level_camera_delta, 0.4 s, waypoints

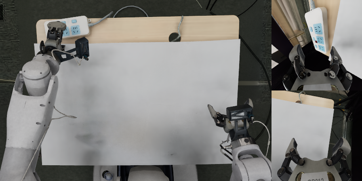R 317 802 -133, -12 61 78, 99 -2 16, 126. L -278 852 103, 4 78 63, -8 63 -78, 91. Camera 901, -1 99 -12, 100 1 0

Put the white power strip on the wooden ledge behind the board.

L500458432500501499504
